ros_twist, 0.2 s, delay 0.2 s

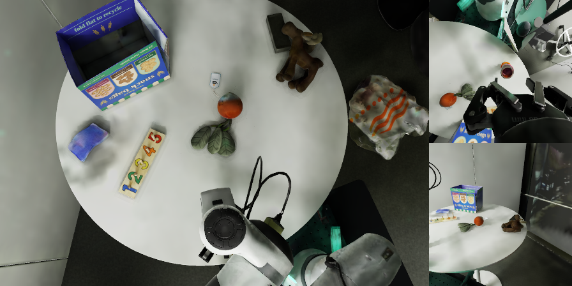R 192 227 179, -1 1 -100, -58 81 1, 79. Camera 184 243 1188, 22 -7 -97, -33 -95 0

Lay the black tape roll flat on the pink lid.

twist: {linear: {x: 0.001, y: 0.002, z: -0.001}, angular: {x: 0.00, y: 0.00, z: 0.00}}
gripper: {position: 0.080}
